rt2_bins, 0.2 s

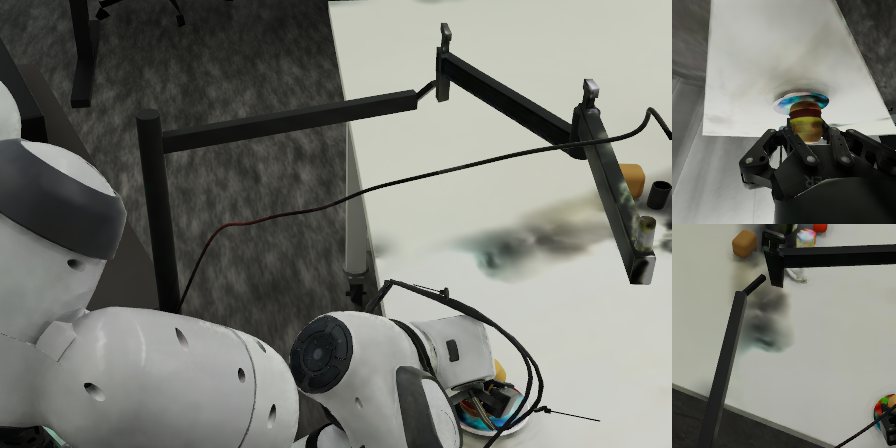R 554 -207 850, 75 26 -61, -30 95 3, 50. Camera 7 -872 1614, 39 74 -55, 88 -47 0

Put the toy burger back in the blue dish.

0 128 128 127 128 128 128 227
